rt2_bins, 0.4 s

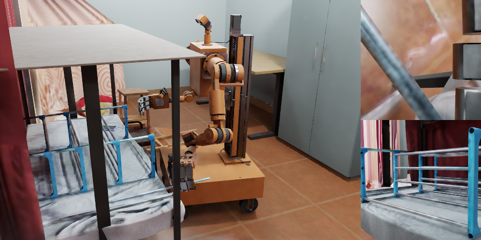R 321 -323 216, -5 99 12, -59 -12 80, 114, tips -130 -31 146, -226 -161 109, -204 -194 105, -175 -219 94. L 311 554 6, -1 0 -100, -41 91 0, 35, tips -135 61 127, -131 103 125, -106 129 124, -83 154 110. Base. Camera 585 2129 964, -17 -92 -34, -98 18 0

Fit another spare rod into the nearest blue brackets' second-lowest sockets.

0 128 128 128 128 128 128 1 128 128 128 128 128 128 128 128 128 128 128 128 129 127 128 128 128 128 255 125 134 121 135 119 116 160 91 101 159 91 106 128 128 128
